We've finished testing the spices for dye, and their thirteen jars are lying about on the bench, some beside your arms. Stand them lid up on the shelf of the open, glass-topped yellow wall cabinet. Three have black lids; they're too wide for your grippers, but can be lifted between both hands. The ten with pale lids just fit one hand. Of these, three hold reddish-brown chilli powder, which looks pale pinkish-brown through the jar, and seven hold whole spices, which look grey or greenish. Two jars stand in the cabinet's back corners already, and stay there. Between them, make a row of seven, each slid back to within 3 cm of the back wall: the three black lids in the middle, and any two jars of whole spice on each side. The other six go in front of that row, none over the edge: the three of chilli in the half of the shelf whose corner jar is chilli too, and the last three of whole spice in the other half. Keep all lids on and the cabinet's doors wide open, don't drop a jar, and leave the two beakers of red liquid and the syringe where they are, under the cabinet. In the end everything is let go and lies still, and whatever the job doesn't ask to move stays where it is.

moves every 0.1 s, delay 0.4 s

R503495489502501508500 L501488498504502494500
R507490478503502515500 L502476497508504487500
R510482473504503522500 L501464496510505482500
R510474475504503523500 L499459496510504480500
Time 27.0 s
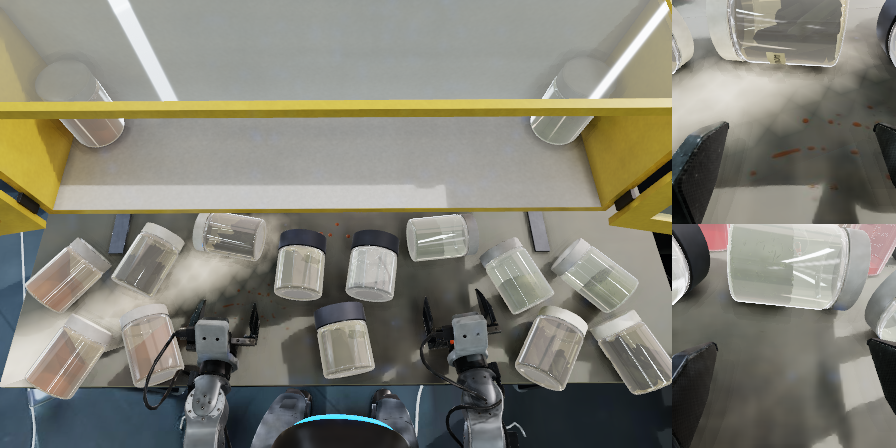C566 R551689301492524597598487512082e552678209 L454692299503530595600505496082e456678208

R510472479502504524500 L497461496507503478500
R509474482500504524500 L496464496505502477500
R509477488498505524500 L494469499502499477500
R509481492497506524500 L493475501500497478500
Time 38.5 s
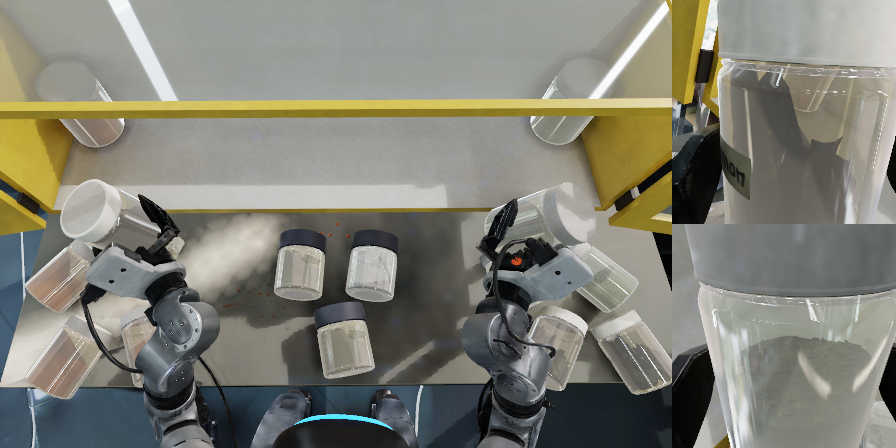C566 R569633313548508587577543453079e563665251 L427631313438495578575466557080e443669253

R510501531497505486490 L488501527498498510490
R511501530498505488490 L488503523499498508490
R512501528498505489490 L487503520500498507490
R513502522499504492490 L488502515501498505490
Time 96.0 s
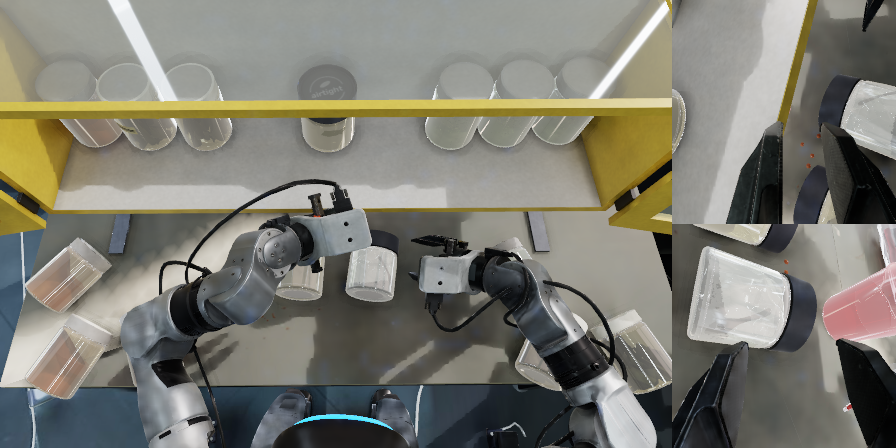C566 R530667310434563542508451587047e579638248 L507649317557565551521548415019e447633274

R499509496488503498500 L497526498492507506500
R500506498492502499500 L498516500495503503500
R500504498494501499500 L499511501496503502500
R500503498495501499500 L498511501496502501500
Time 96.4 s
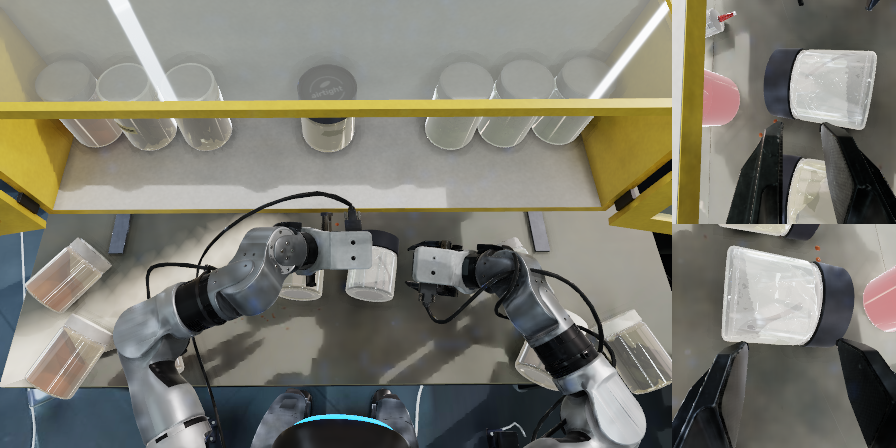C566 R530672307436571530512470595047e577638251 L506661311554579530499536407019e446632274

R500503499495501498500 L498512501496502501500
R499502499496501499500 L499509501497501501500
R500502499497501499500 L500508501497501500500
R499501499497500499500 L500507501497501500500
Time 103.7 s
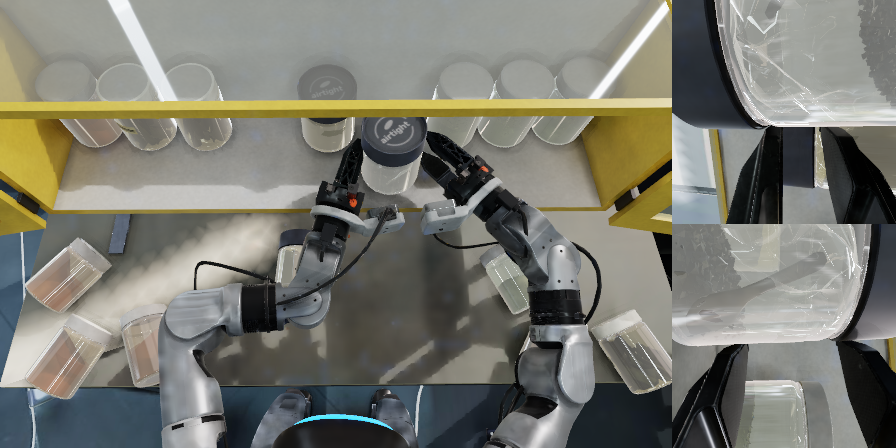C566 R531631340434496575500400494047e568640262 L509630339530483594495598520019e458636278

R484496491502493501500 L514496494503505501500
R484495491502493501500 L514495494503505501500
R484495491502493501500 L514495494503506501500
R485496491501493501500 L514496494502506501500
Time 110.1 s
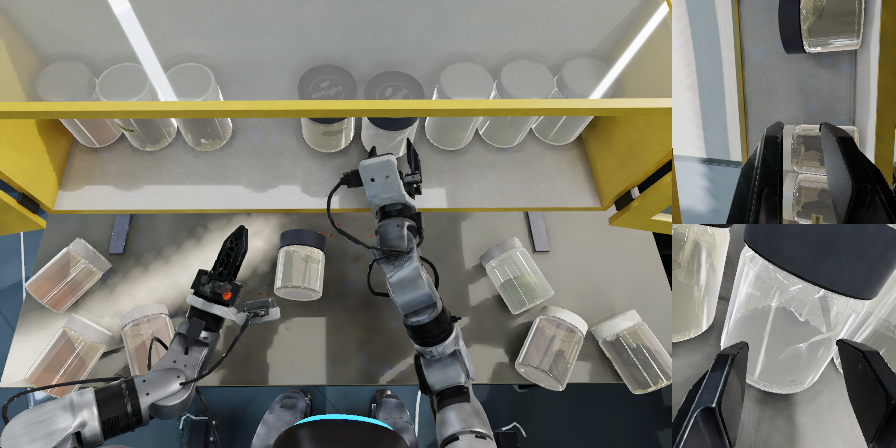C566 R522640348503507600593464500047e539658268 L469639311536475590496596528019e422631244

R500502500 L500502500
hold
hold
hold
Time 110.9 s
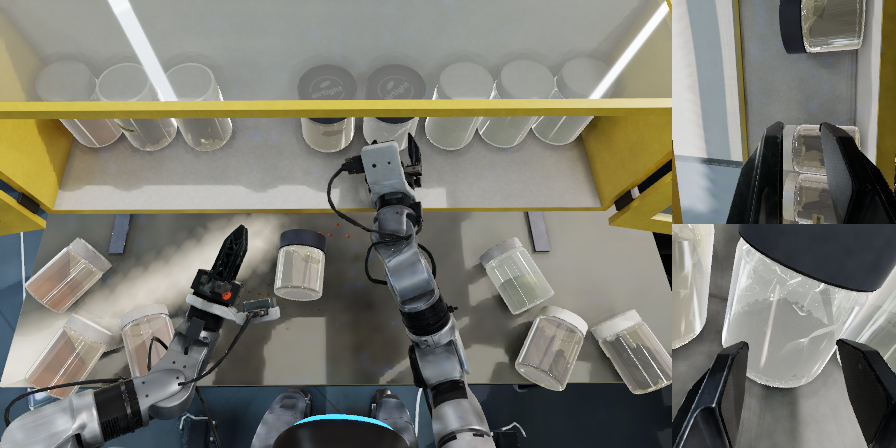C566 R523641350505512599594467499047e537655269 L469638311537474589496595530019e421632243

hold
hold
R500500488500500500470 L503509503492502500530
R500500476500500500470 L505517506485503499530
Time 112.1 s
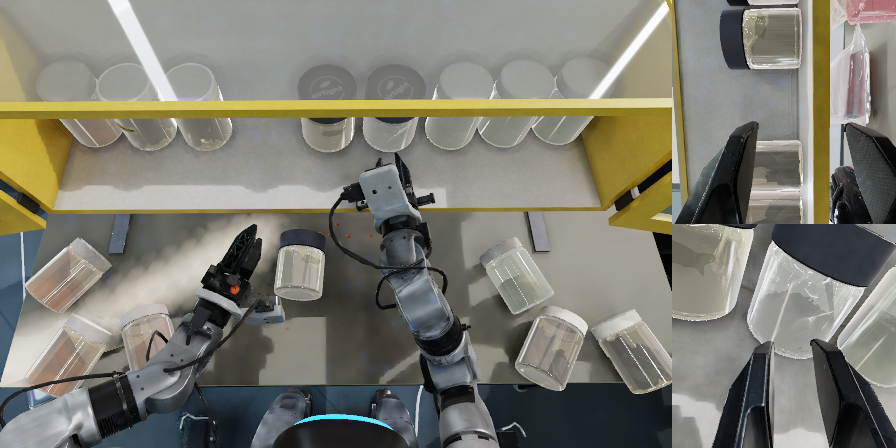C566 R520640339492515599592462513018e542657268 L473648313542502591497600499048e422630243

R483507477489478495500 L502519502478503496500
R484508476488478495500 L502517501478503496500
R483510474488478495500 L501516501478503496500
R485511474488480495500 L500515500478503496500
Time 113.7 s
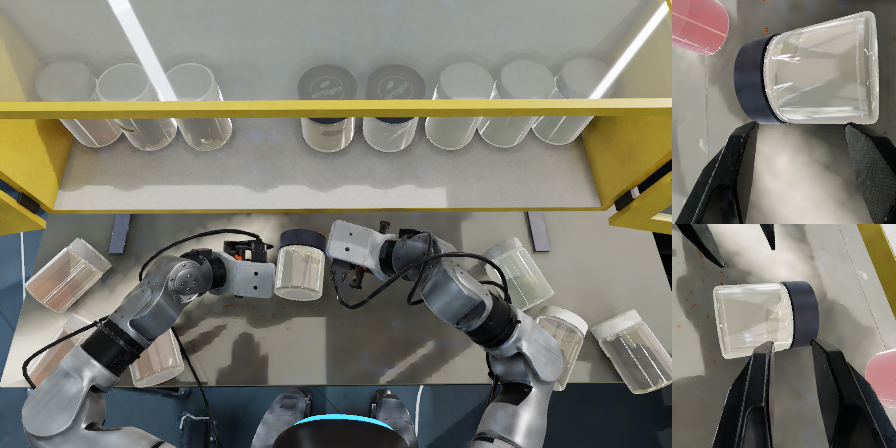C566 R499661310433567532522477595018e560641268 L474674310556574536493548413048e425633252

R497511500496496500500 L501495501495500496500
R498509500496497500500 L500495501495500497500
R499507501497498500500 L501495502496500497500
R499505501497499501500 L501495502497500497500
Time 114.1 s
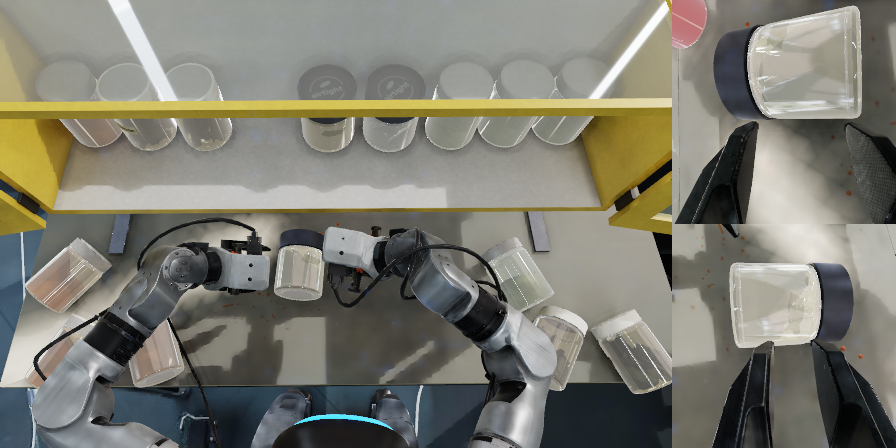C566 R498669309434572521513483598018e558642268 L473676309558577527493538408048e426635254

R498504501497499501500 L501495502497500497500
R498504501497499501500 L501494502497500497500
R498504501497499501500 L501494502498500497500
R499501502 L501494502499500497500
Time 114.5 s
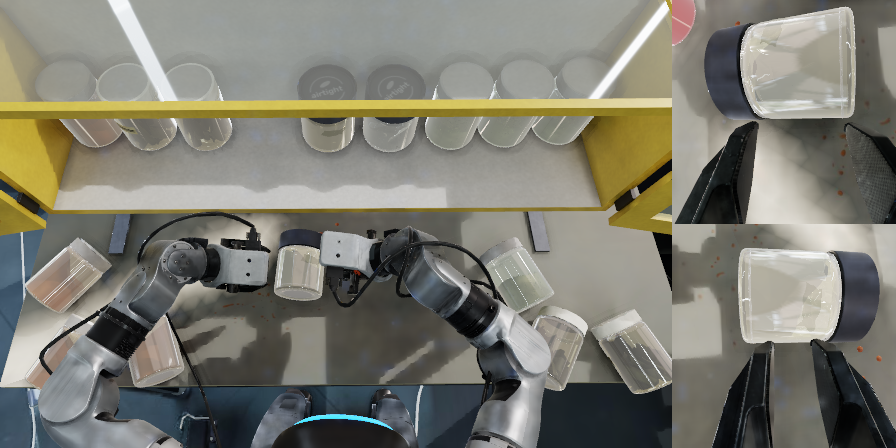C566 R497674308435575514507487599018e557643269 L472677309559578521493531405048e427635256

R499498503 L502493502
R499496503500501503500 L502493503
R499496503500501503500 L502493503
R498495503500501503500 L501495502
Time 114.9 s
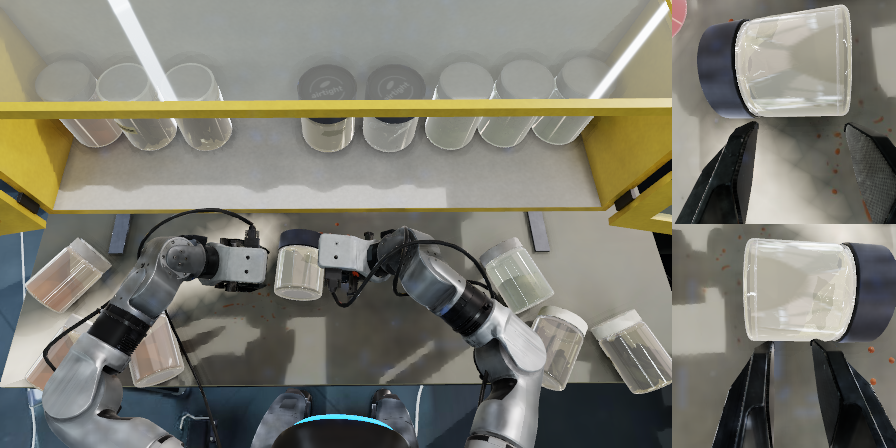C566 R497676307436576511505490599018e556643269 L472677309559579518493527404048e427636257

R499496502499501503500 L502497501
R499496503 L501498501
R499497501
hold
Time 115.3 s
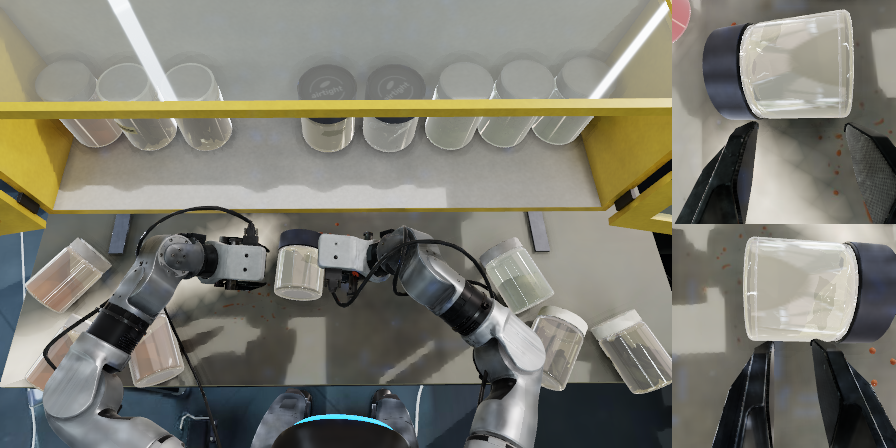C566 R497676307436576510504490599018e556644269 L472676309560578518493527404048e428635257

hold
hold
hold
R499512503 L500510505
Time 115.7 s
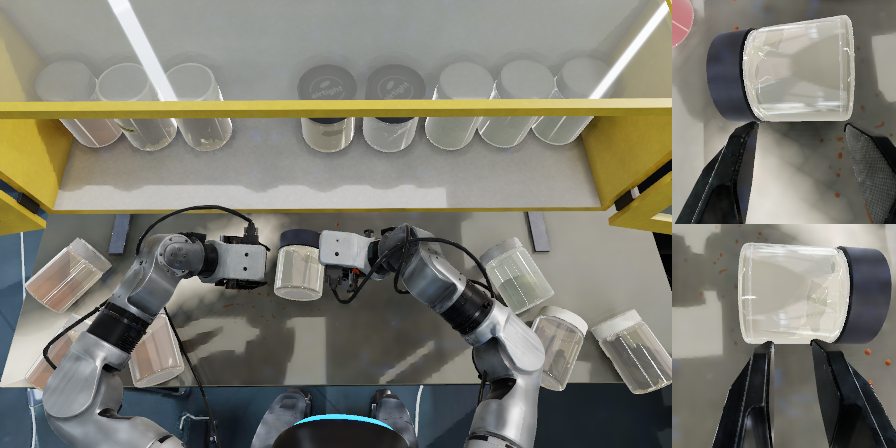C566 R497675308435575511506490599018e556644269 L473675309561577518493528404048e428635257

R499523507 L499520511500499500500
R500531512 L499528515
R502532515 L495531515
R502528514 L496529512
R502525512 L496525510
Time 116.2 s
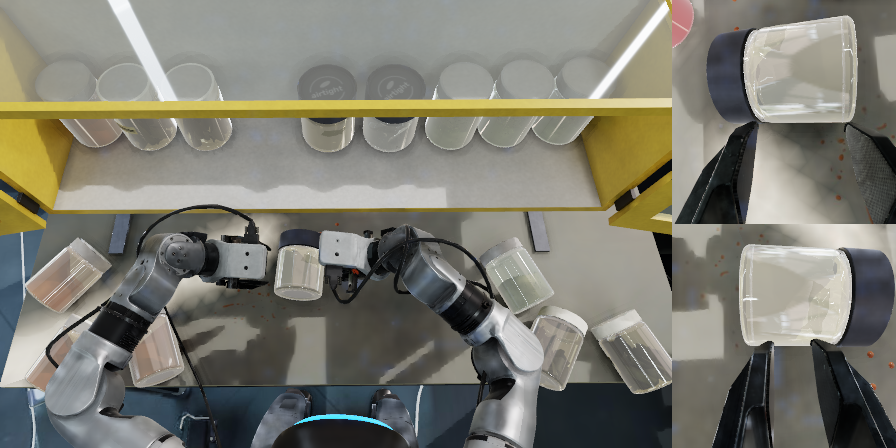C566 R496677308433574510505491599018e555645269 L473677310562577518494527404048e428636258

R503519509 L495518507
R503513506 L496513505
R499507502 L501508501
R495505500 L505506499
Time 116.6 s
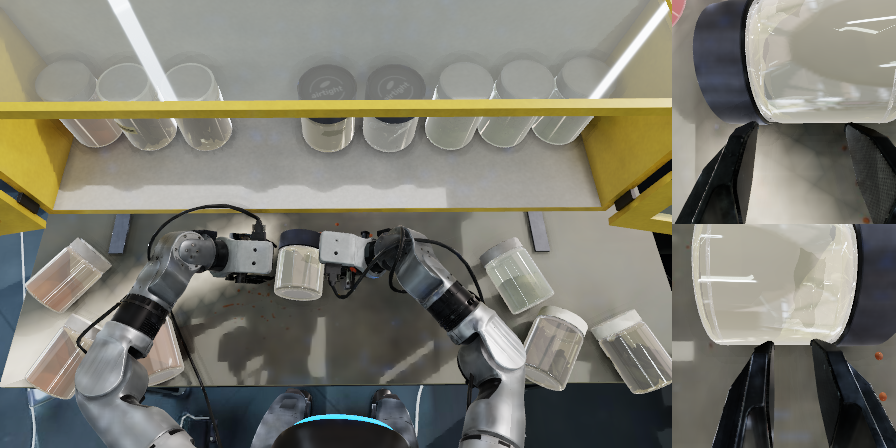C566 R496687313433573511506491599018e551649269 L474687315562577519494528404048e432642262

R490503500 L510504498
R486502500 L515504498
R487500500 L515503497
R488498499502497500500 L516501496
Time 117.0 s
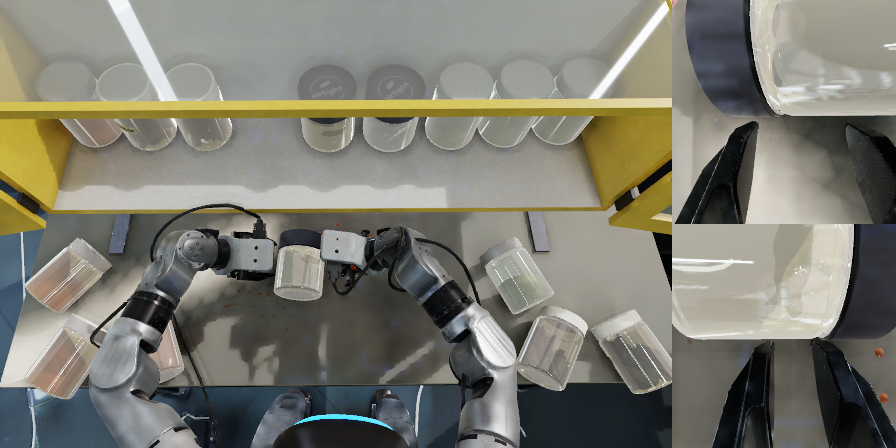C566 R495690314433573510506491599018e549650270 L473690317561577520495528404048e434644264

R488495497502496501500 L515498495501504499500
R488493496502496501500 L514496494501504498500
R487482493502495501500 L513486491501505498500
R487473490503495502500 L513478489501505497500
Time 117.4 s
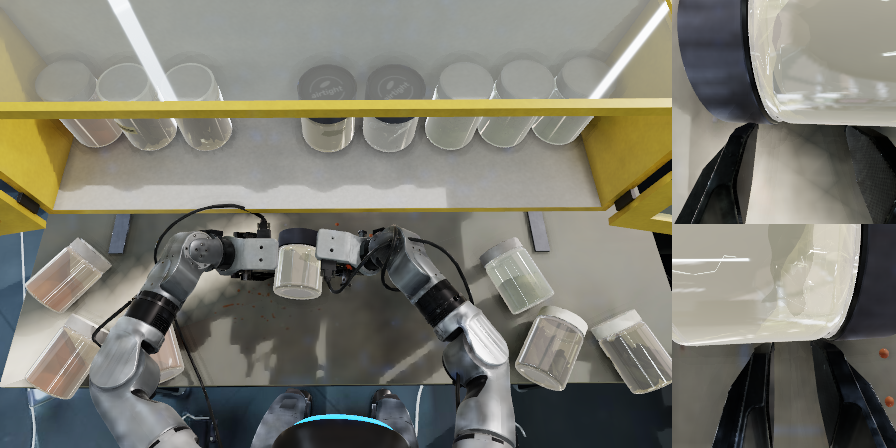C566 R495692315435575512509492599018e547650270 L474691318558578521498527404048e434644264

R483463487505494503500 L510468486502504498500
R480459484506494504500 L510463484504504498500
R478453481510493505500 L506457479508502499500
R477451477512493505500 L503455476511501499500
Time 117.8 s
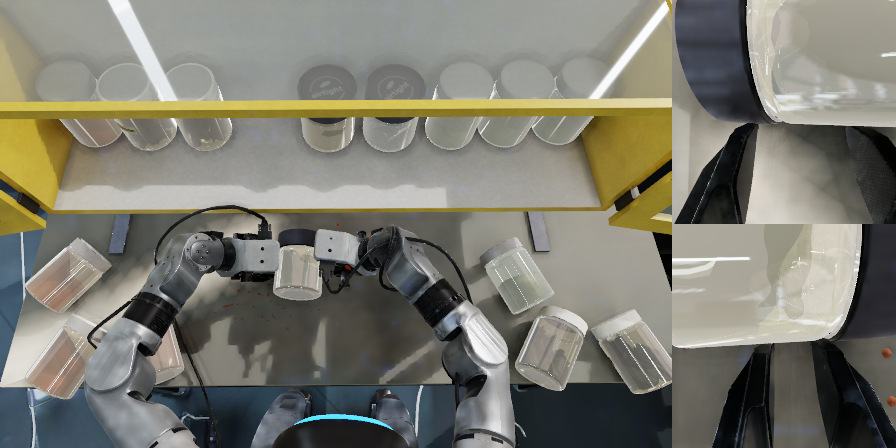C566 R494691314437577511509493599018e547650270 L474689317557579522499528404048e433642262

R476448475515491506500 L502451475515500500500
R477447476517491506500 L503450474516500501500
R477446479520490507500 L504449478519500502500
R478445482523491508500 L505450482521500503500
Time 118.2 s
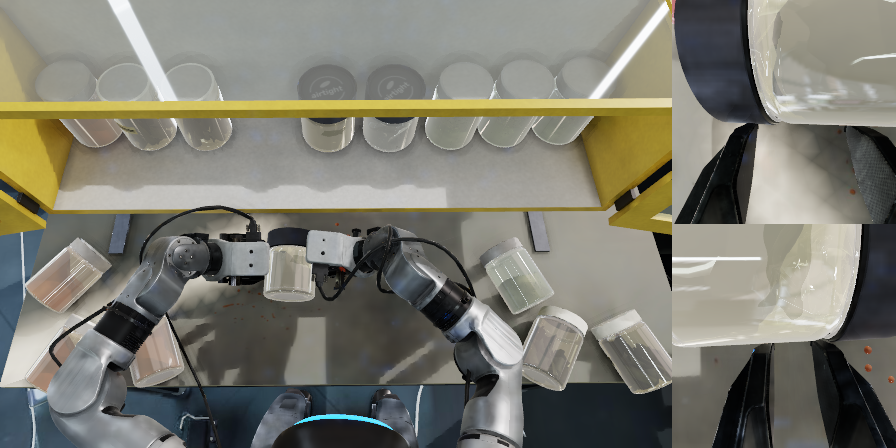C566 R491679310435575514506486599018e551646271 L470677312555579528500533406048e427635256

R480447490524491508500 L506453490523501503500
R481449494525491508500 L509455495523503502500
R483452502525492507500 L508458504523503502500
R483454505526492507500 L509460508524504502500
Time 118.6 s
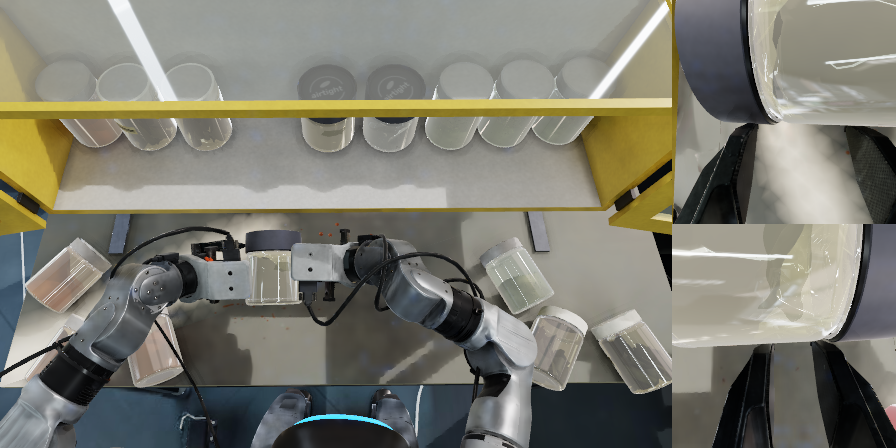C566 R487663305432569525501467594018e553641271 L466660305549574547504552414048e423623242

R484458510526492506500 L508465514524505503500
R483460513527492505500 L508467518525505503500
R483463517528493504500 L508470523525506503500
R483465519528493504500e491499503 L508473525524506503500
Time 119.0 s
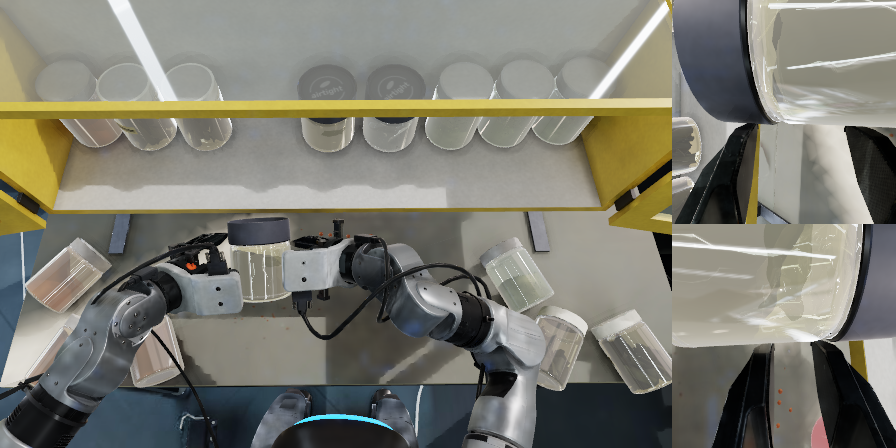C566 R484649307428557539500444583018e554637271 L463645305542561567504572431048e423617232

R484468520528493504500e491501503 L508476527524507504500
R483470520528493503500 L507478528525506504500
R484474519527494503500 L507482528525506504500
R483478518527494502500 L507486527524505504500
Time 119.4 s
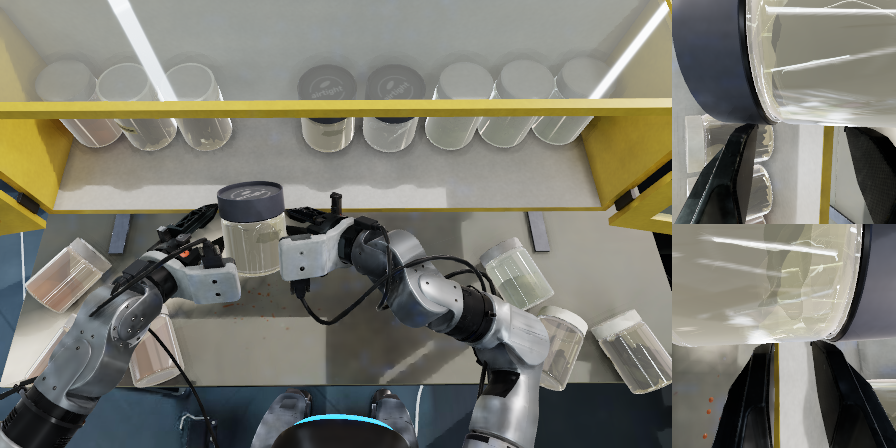C566 R483638315426543552500423564018e554635272 L462634313540542582501589454048e423617233

R484479517528494501500 L508487526524505504500
R483481515528493500500 L508489525524505504500e502527526
R484486513527493500500 L508494522525505504500e504530525
R484490509526492501500 L509496518524505504500
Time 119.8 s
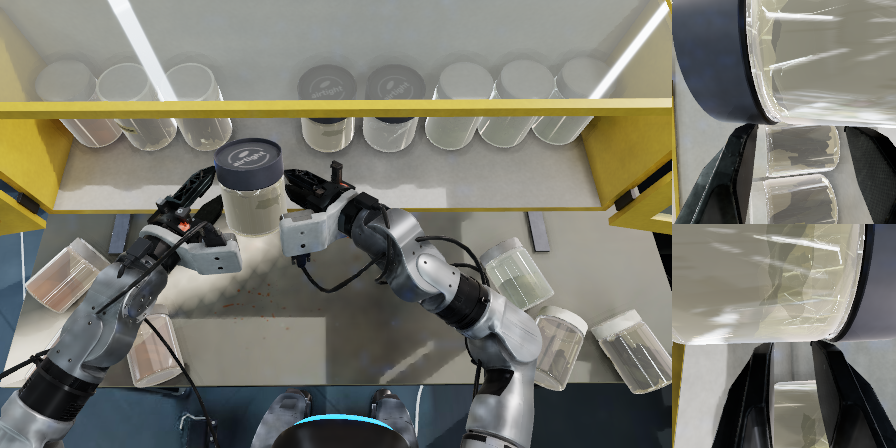C566 R483630327426525563502408540018e552635272 L462627324541518589499598480048e423622240

R484490501520492501500 L511495510518505504500
R484496495514492500500 L511502505511505503500
R484501492509493499500 L511507502507504502500
R484503491508493499500 L511509501505504502500
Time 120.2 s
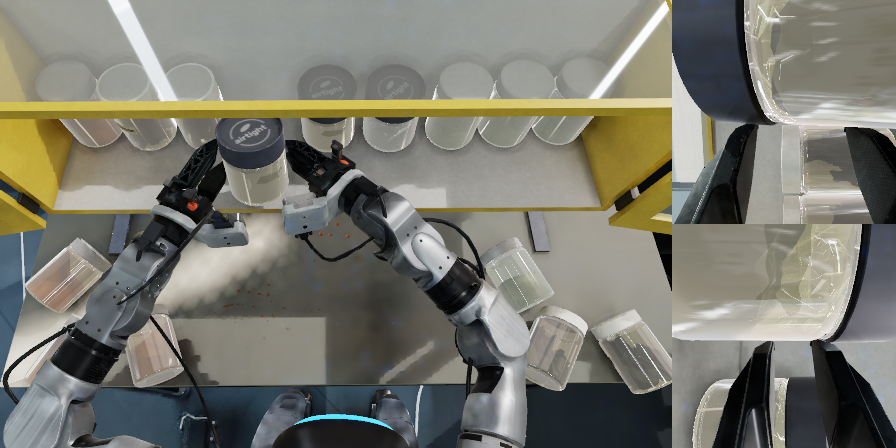C566 R483627337427508568501401513018e549636273 L463625334542495591497600507048e424630249

R484504491506493500500 L511509500504504502500
R484504490506493500500 L511509500504504502500
R484504491506493500500 L512510500504505501500
R485503490506493499500 L512509500504505501500
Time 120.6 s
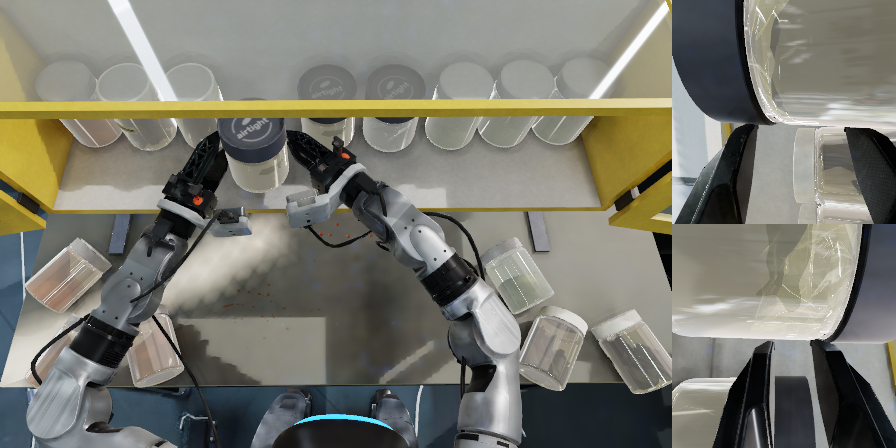C566 R484628341426499567501400499018e546637274 L463625338542483589495598521048e425635253

R485501490505493499500 L511507499503504501500
R484499488503493500500 L511504497502504501500
R484498487502493500500 L511503496500504501500
R484496487502493500500 L511502496500505501500
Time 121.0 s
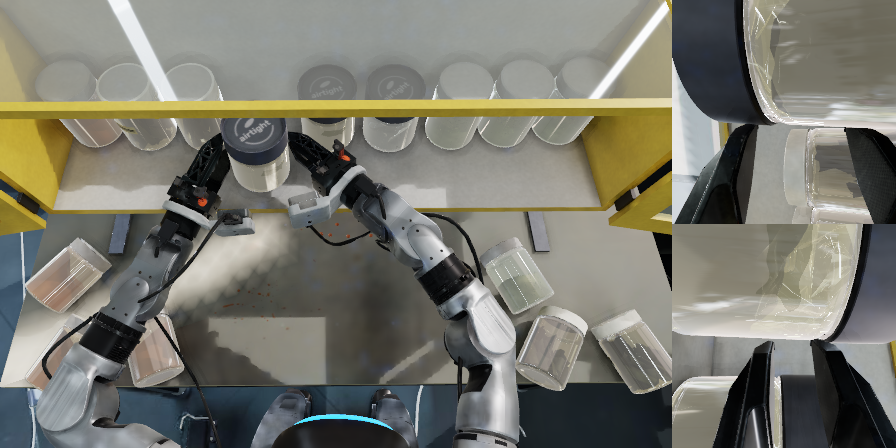C566 R484630342426496567501400494018e545638274 L463628339542479588495597525048e426637254

R484496487502493500500 L512501496500505501500
R484496487502493500500 L512501496500505501500
R485496487502494500500 L512501496500505501500
R485496487502494500500 L511501496500504501500
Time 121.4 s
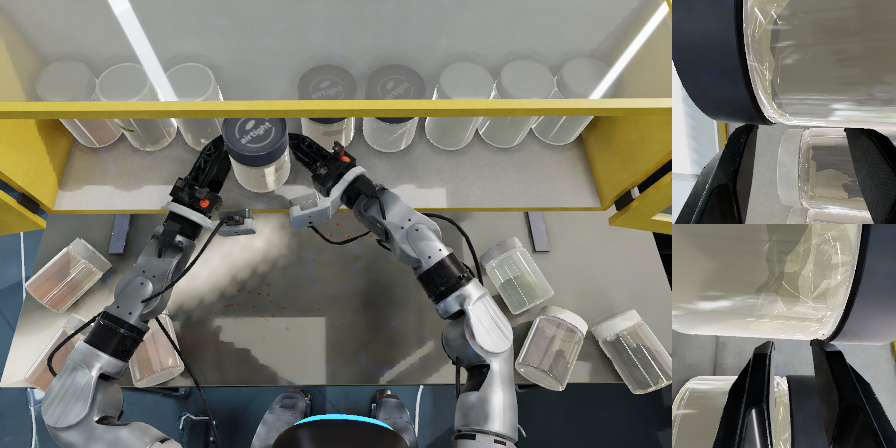C566 R484631343426495567500400493018e545638274 L463629339542478588494596527048e426638255

R485496487502494500500 L511501496500504501500
R485496488502494500500 L511501496500505501500
R486496488502494500500 L512501497500505500500
R486496488502494500500 L512501497500505500500
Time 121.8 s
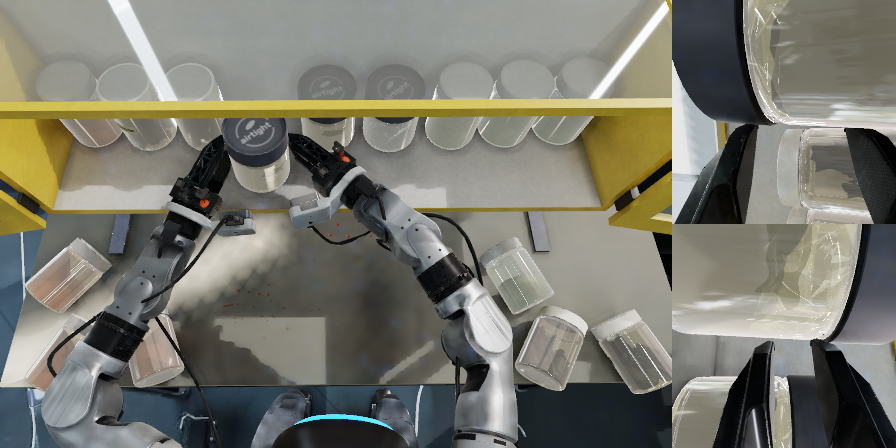C566 R484632343426495567500400493018e545638274 L463629339542478588494596527048e426638255

R486496488502494500500 L512501496500505500500
R485496488502494500500 L512501496500505501500
R486496488502494500500 L512501496500505501500
R486496488502494500500 L511501496500504501500
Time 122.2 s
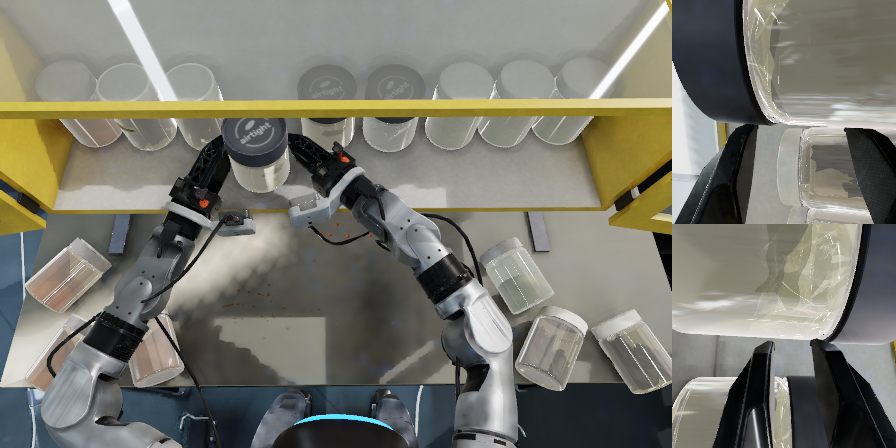C566 R484632343426495567500400493018e545638274 L463629339542478588494596527048e426638254

R486496488502494500500 L512501496500504501500
R486501488502494500500 L512506496500505500500
R486506488502494500500 L512511496500505500500
R486510488502494500500 L511515497500505500500
R485511488502494500500 L511516497500504501500
R485506488502494500500 L511511497500504501500
R485501487501493500500 L511506496500504501500
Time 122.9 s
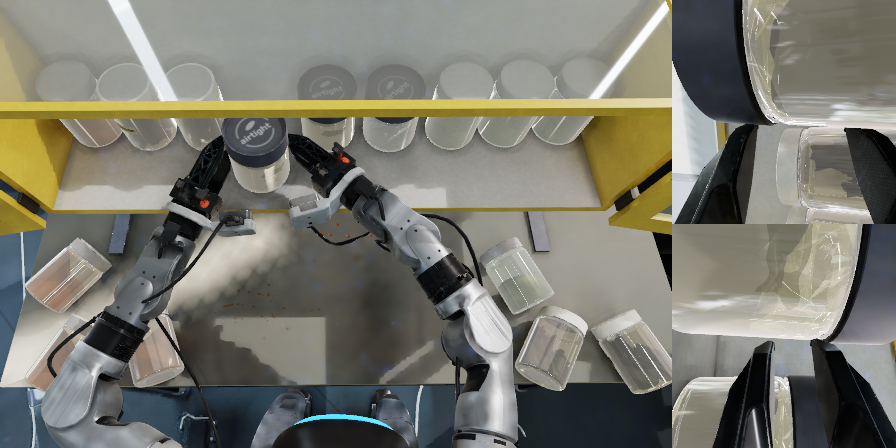C566 R484632343426495567500400492018e545638274 L463630339542478588494596527048e426638254

R492500489501494499500 L504504496499504501500
R499499490501494499500 L497502495499504501500
R506498492501494499500 L490501494499504500500
R511497494500495499500 L485499495
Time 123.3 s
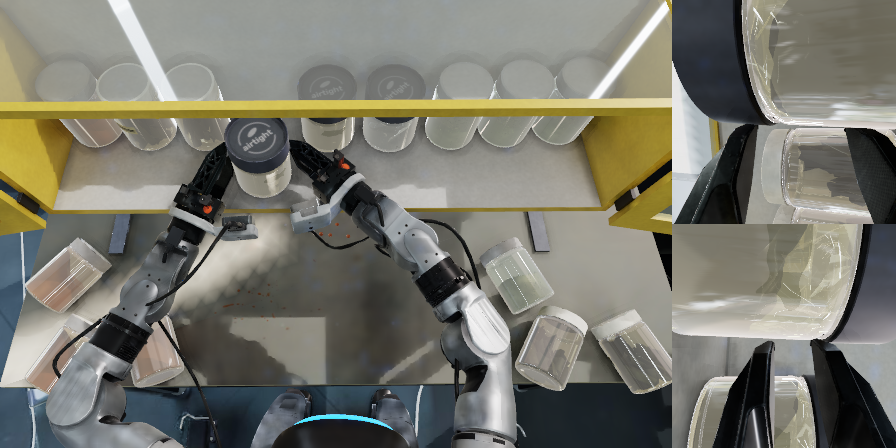C566 R484635343426493567501400491018e545640273 L463633339542477588494596528048e426640254

R513496488 L488497485
R517496483 L489494476
R522494477 L496495471499498494500
R523494473500500502500 L508497473498500488500
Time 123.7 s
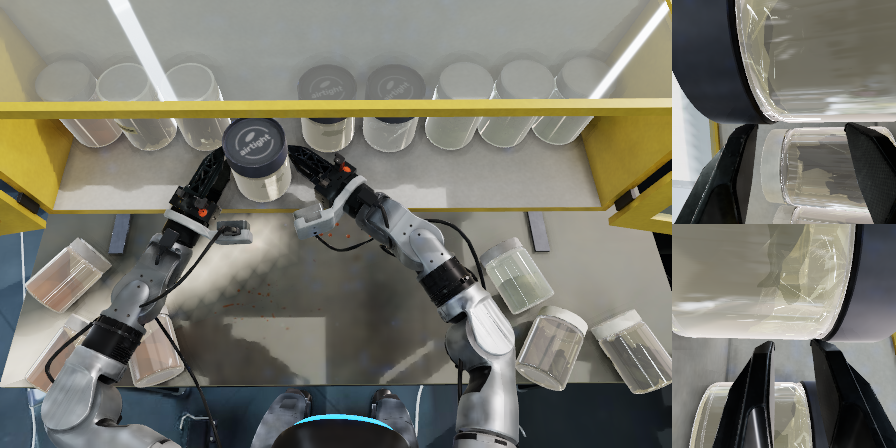C566 R483635339420494560500400490018e548640273 L462634337547479586495596527048e425638252

R530496477 L508500481497499484500
R537498482501500502500 L507500488497498484500
R536499486 L505501493496497485500
R537499485 L504503495496497486500
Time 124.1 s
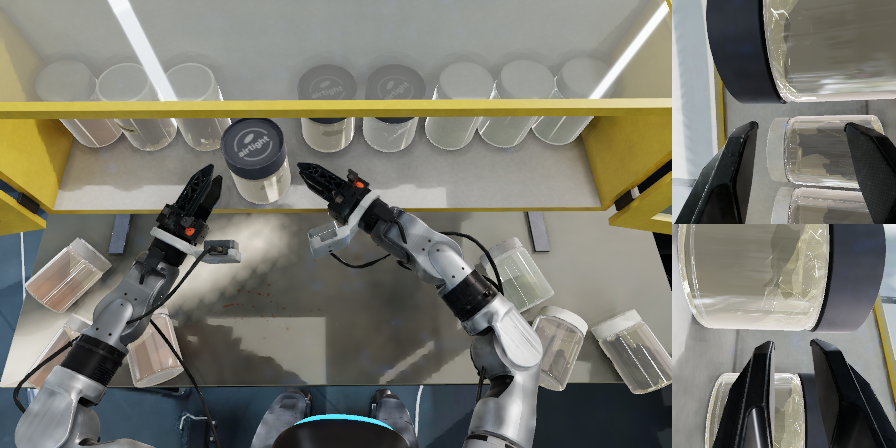C566 R490635331419495559500400491018e558642268 L460634329546479586500597524048e422635246

R536499484 L504505495495498486500
R539499485501501502500 L504507496495498486500
R538499484 L505507496495498486500
R538500482 L506507496494498485500
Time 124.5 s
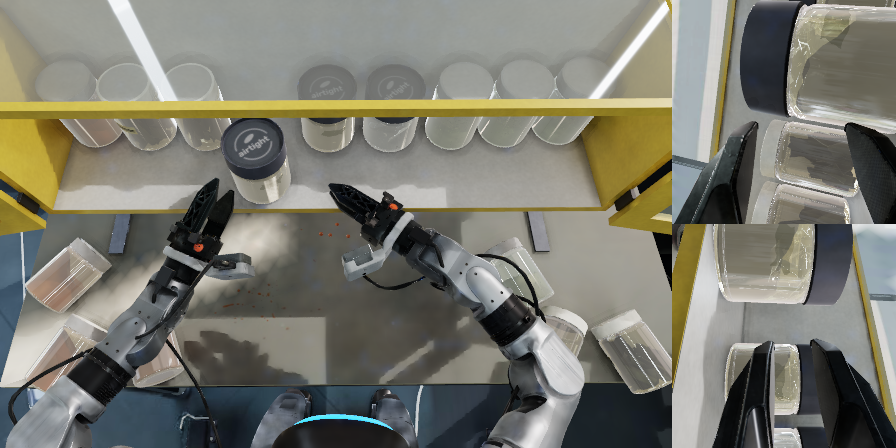C566 R500637324419495558500400491018e567643262 L463634325542475588516597520048e422635244

R534498484 L505506496495498487500
R532498483500502501500 L505507497494497485500e502515501
R534498483 L507508497493497483500e503519503
R526498490e510493480 L508509497491497481500
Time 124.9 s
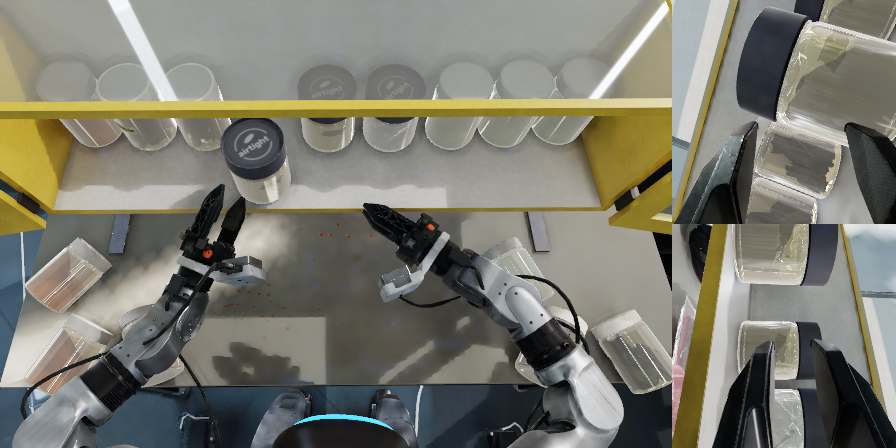C566 R512638317419494558501400491018e576641253 L465636323536474590533594514048e422638245

R513495497 L507507498491497481500
R506494503 L506508501490496481500
R506499504500503499500 L506507503490496481500
R507501505499504499500 L505506509490495482500
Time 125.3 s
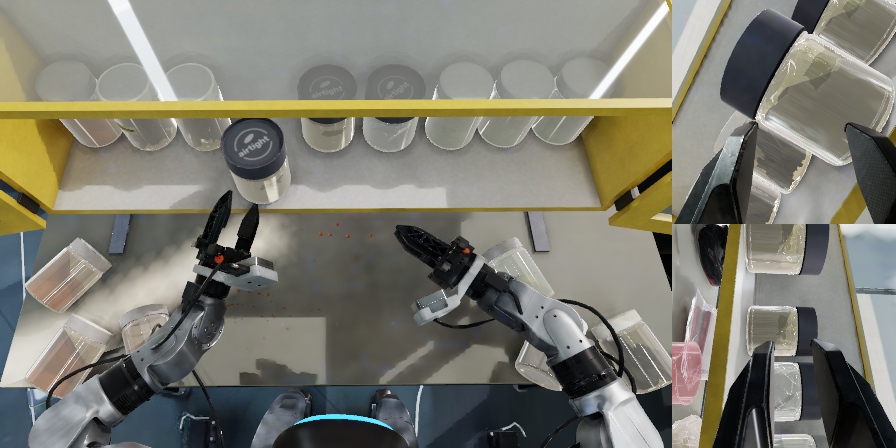C566 R523639309419495558500400491018e581638244 L469638322529476593554584505048e423644246

R507501505499504499500 L502506514489495483500
R506500504499503500500 L499505522489494486500
R504500503 L494505528488493488500
R503500502 L493504532488493488500
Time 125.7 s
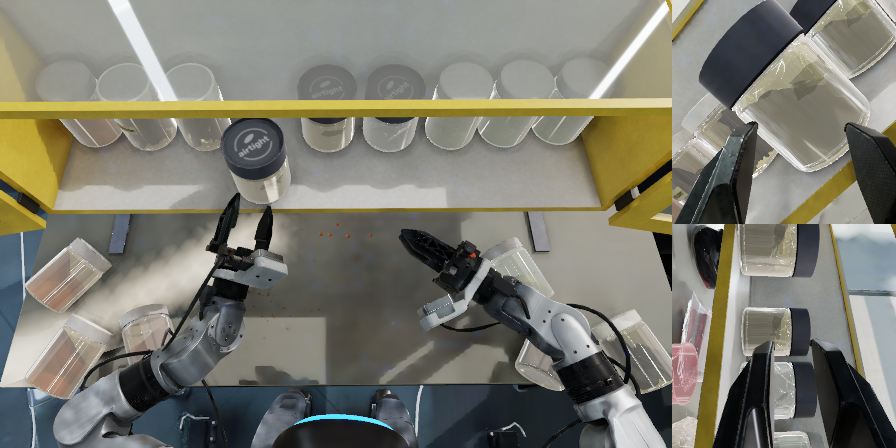C566 R523638309418493557502401490018e581638242 L472640323521481596571571498048e426649250

R502501501 L492506532488493488500
L493506531488493489500
L493506528489494490500
L493505520492495493500
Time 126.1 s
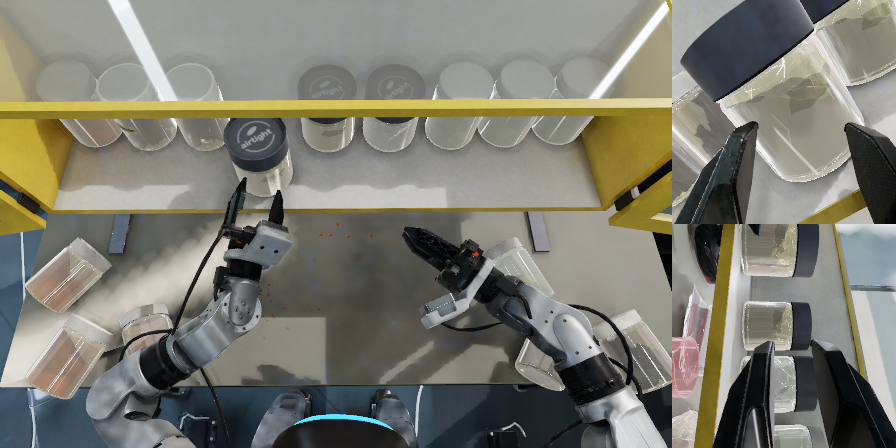C566 R524638310419493559502400491018e582638242 L474640330514490599583555494048e432652257

L493505517493496495500
L495503514494497496500
L497502513495497496500
L497502510496498497500
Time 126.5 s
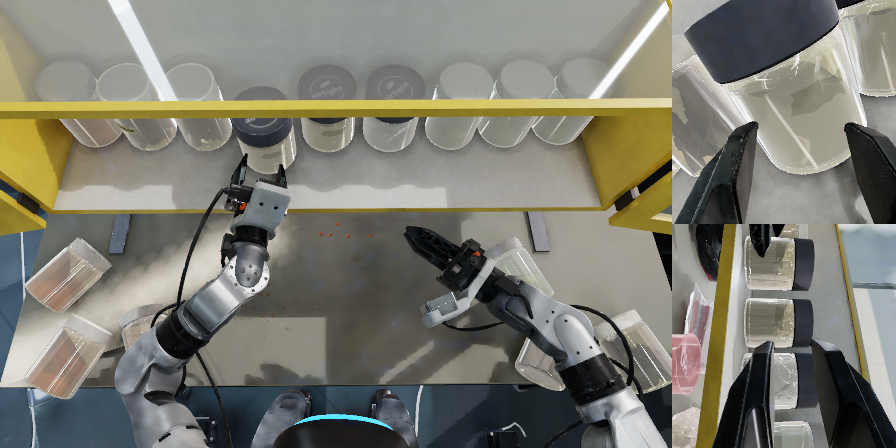C566 R525638310420494559501400491018e582637242 L474641341507502600590542493048e439652265

L498501509497498498500
L497501508497498498500
L498501508497498498500
L499500508497499498500
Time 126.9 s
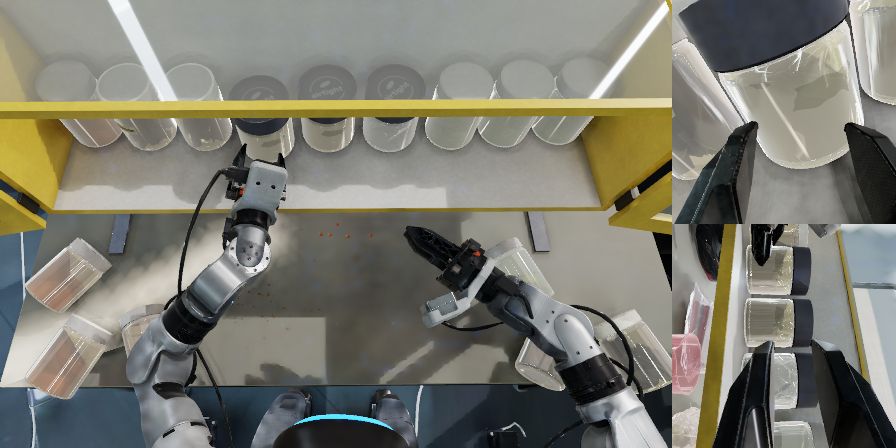C566 R525638310420494559501400491018e582637242 L473642346504508600593536494048e442651268

L499500507497499498500
L499500504
hold
hold
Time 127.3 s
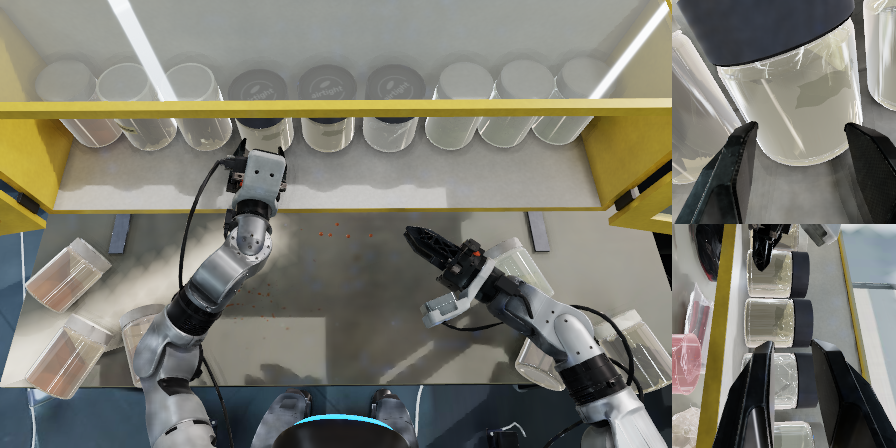C566 R525638310420494559501400491018e582637242 L472642349502512599595531494048e445650269

hold
hold
hold
hold
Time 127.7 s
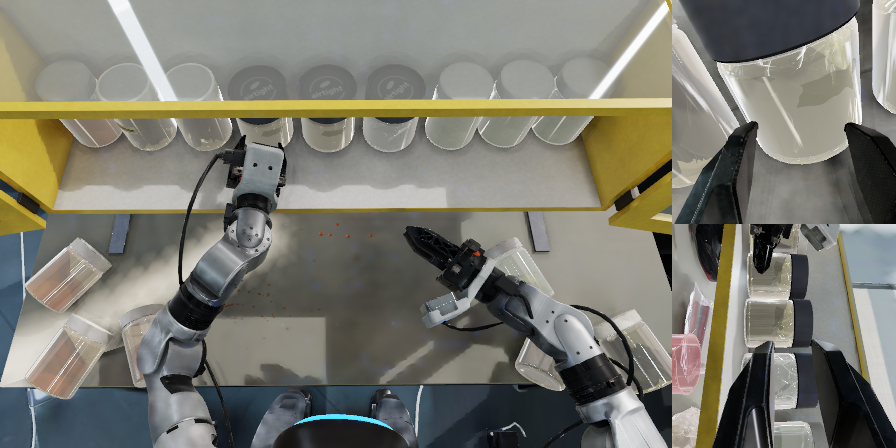C566 R525638310420494559501400491018e582637242 L472642350502514599595529494048e446649270

R511503504496505500540 L501499490501500501534
R522506507491509500540 L501499481501500501534
R532508511487514500540 L497497475500501501521
R534509511486515501530 L491498475497502501505
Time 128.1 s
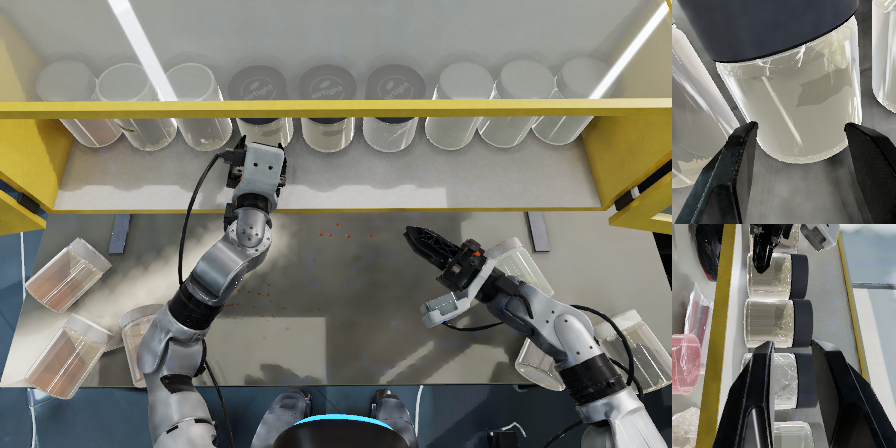C566 R525638310420494559501400491018e582637241 L472642350502514599595530494048e445649270

R537510511485516502518 L478495478494502502500
R537511510485516502506 L470495481491503503500
R526508507490511501500 L476497488492503503500
R525509506490511501500 L476500487490503503500
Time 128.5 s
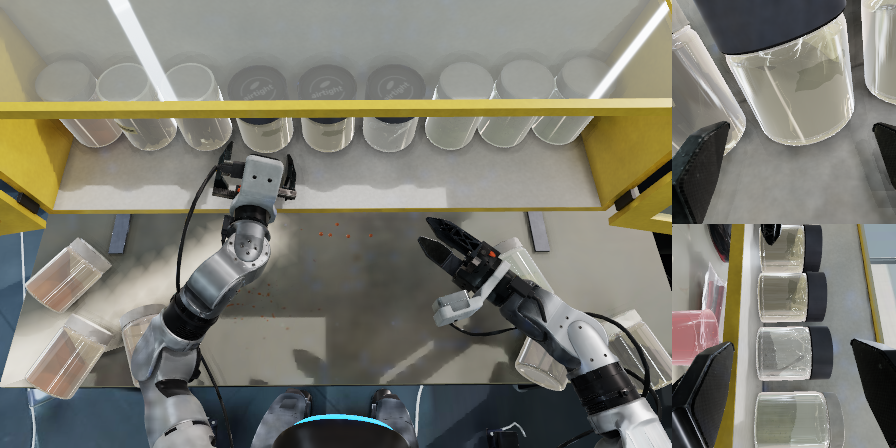C566 R534641312429502570501400504075e583634238 L471641343502514599595532494082e442649268

R528511506489512501500 L473501485488503503500
R528511505489512501500 L470498485490501503500
R529512504489513501500 L472501484489501503500
R533513503487514501500 L469504482487500503500
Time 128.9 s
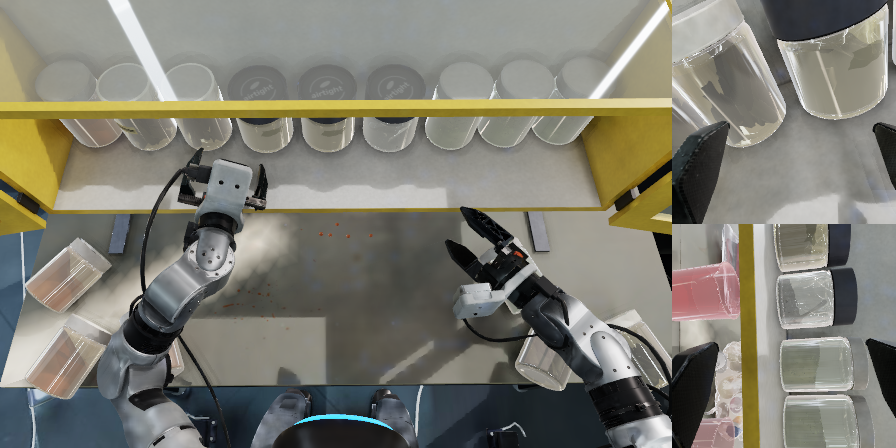C566 R543643314439510578504401515081e583629234 L462639339504520598593536489082e435645264

R529512503489513501500 L471504484488499503500
R530512501489513502500 L472507482487499502500
R535514500488515501500 L470510479486499503500
R529512499489512500500 L475511482488498502500
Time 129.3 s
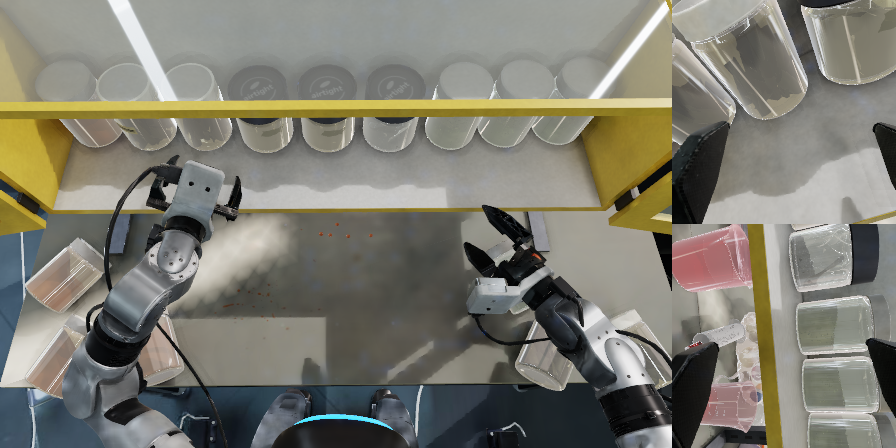C566 R552646315450519584508404526081e583626232 L453638334504532595590539482082e429639259

R531511498489514501500 L475515481487497503500
R536514496488516501500 L472520478484496503500
R530512496490513501500 L474517482487496503500
R530513494490513502500 L474519481487496503500
